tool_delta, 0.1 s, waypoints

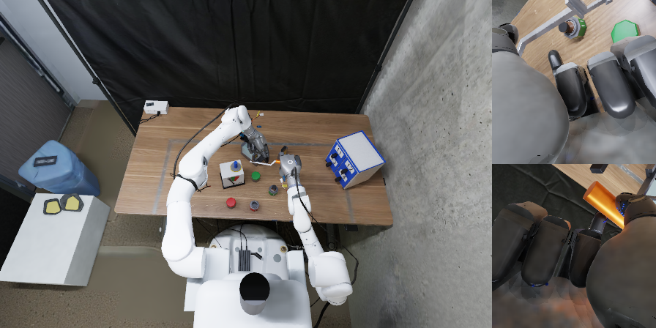R 188 1081 588, 10 87 48, -20 49 -85, 15, tips -53 -153 225, -52 -177 225, -27 -140 130, -8 -146 122, 9 -152 116. L 108 1086 600, 17 45 -88, 9 88 46, 40, tips -62 147 219, -63 199 219, -28 152 127, -8 157 118, 9 162 111. Camera 1314, 1 88 47, 100 -1 0

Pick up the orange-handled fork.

R500500500498500500485t500500500i500500500 L500500509500500500499
